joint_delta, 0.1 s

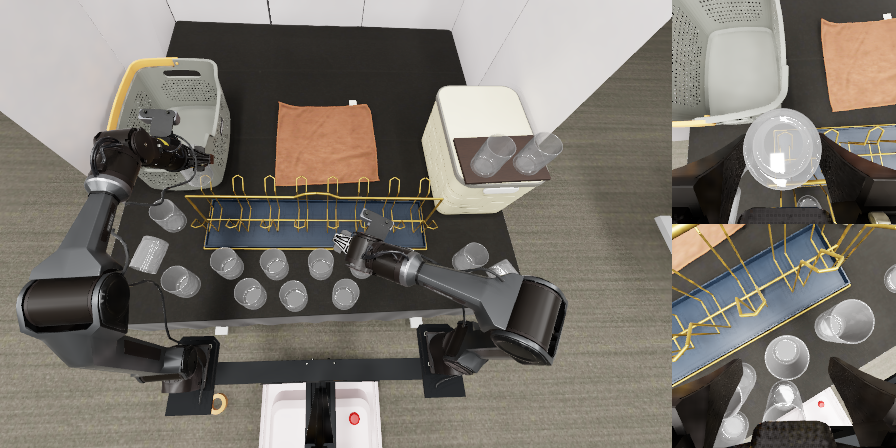R joints 57 93 -58 -24 62 99, 226 -119 140, 29 -17 -94, -53 -85 -1, 97. L joints 3 98 -84 -5 50 10, 445 302 240, 50 -5 -86, -10 -100 0, 67. Camera 0 0 850, 40 -6 -92, -5 -100 4

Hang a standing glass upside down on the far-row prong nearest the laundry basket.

R493520535486450519501 L499503556494435508489
